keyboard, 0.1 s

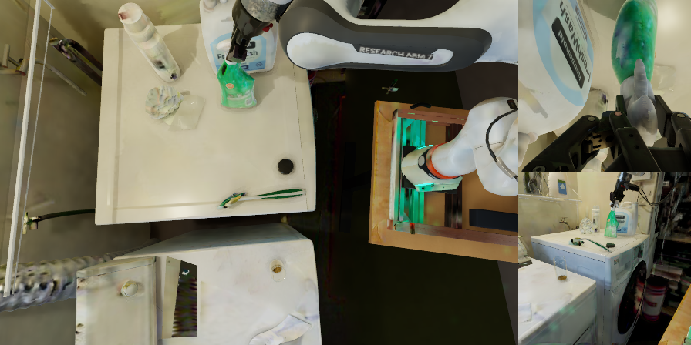R -67 527 390, -41 91 5, -13 0 -99, 32. Camera 836, 0 99 17, 100 0 0

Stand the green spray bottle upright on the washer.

> x32
